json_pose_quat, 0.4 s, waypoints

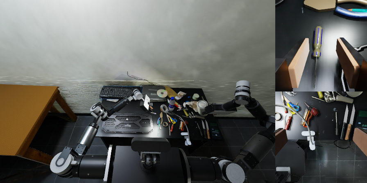R 338 -458 365, 30 0 -96, 1 -100 0, 74. L 535 -87 77, -13 -57 -81, -98 19 2, 29. Camera -112 61 1129, 64 0 -77, 2 -100 2
{"right": {"position": [0.338, -0.458, 0.365], "rotation": [0.001, -0.989, -0.006, -0.150], "gripper": 0.074}, "left": {"position": [0.535, -0.087, 0.077], "rotation": [0.244, 0.609, -0.731, 0.186], "gripper": 0.029}}

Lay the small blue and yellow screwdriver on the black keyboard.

{"left": {"position": [0.539, -0.102, 0.045], "rotation": [0.253, 0.609, -0.729, 0.185]}}
